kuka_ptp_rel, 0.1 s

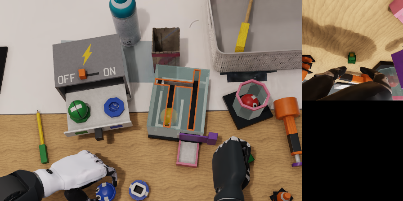R joints -21 -13 39 -26 -122 -14 71, 394 -152 38, 30 -55 -78, 88 48 -1, 26, tips -16 95 167, -16 145 177, -33 104 137, -39 104 115, -53 104 115. L joints -19 41 -19 -20 20 -1 -55, 314 156 53, -54 -46 -71, 68 -73 -4, 42, tips 42 102 149, 42 169 146, 50 117 106, 63 116 91, 86 113 82. Camera 192 -1 876, 38 6 -92, 2 -100 -6

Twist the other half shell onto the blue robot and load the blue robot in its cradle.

R: PTP_REL {A1 0.45, A2 0.63, A3 0.12, A4 0.41, A5 -2.16, A6 -0.16, A7 -0.66}
R: GRIP(31.5)
L: PTP_REL {A1 -0.37, A2 1.32, A3 -0.83, A4 1.03, A5 -1.21, A6 -1.01, A7 0.88}
L: GRIP(31.0)
